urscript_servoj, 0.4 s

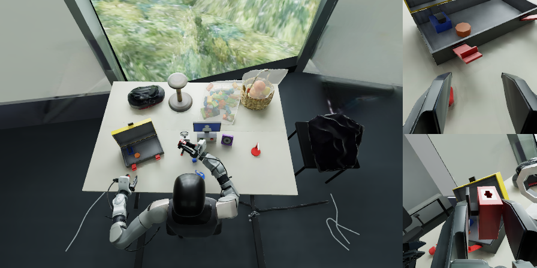R joints -32 -15 24 0 56 15 21, 341 64 179, 52 83 20, 80 -39 -46, 28. L joints 51 57 23 -8 -56 -9 -22, 200 344 65, 90 -8 -42, -12 -99 -5, 45. Camera -144 -41 1193, 47 1 -88, 1 -100 0
servoj([-0.5632, -0.2610, 0.4208, 0.0076, 0.9724, 0.2643, 0.3628]) # right
rq_move(169) # right
servoj([0.8864, 1.0035, 0.4079, -0.1393, -0.9834, -0.1597, -0.3899]) # left
rq_move(118) # left

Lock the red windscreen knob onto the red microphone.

rq_move(255) # right
servoj([0.8827, 0.9800, 0.4076, 0.0264, -1.0583, -0.1105, -0.4419]) # left
